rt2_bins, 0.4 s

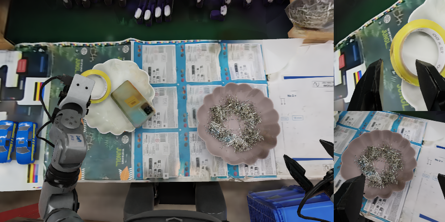R 169 -276 204, 74 33 -58, 38 -92 -5, 80. L 341 262 96, 76 17 -63, -22 -84 -49, 37. Camera 152 0 697, 20 3 -98, 1 -100 -3

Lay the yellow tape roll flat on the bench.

0 128 128 128 128 128 128 0 142 131 116 128 127 128 158
